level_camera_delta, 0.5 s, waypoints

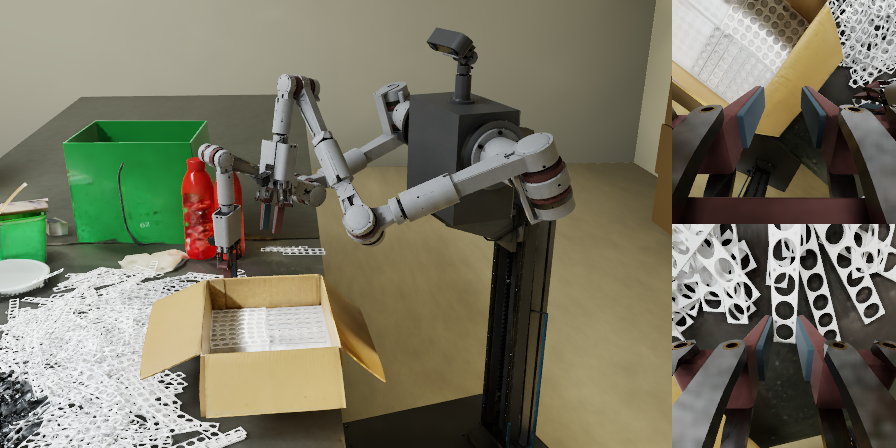R -265 797 1768, 0 100 2, 30 -2 95, 20. L -147 599 1629, -12 97 -20, -72 5 70, 34. Camera 839, 0 34 94, 100 0 0

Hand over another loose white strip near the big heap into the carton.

R558429444474441520498 L500500500500500500501
